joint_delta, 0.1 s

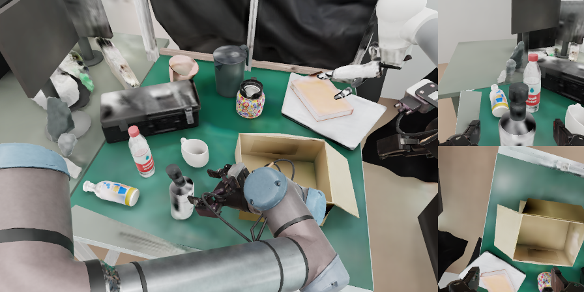R joints 45 -127 110 -94 -70 -41, 375 -357 433, 49 1 -87, -1 100 0, 87. L joints 21 -72 97 -62 -45 29, 438 51 218, 45 78 -43, 86 -51 -1, 88. Camera 0 -1 892, 65 0 -76, 0 -100 0

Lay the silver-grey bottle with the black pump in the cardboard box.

L503505511481502502500
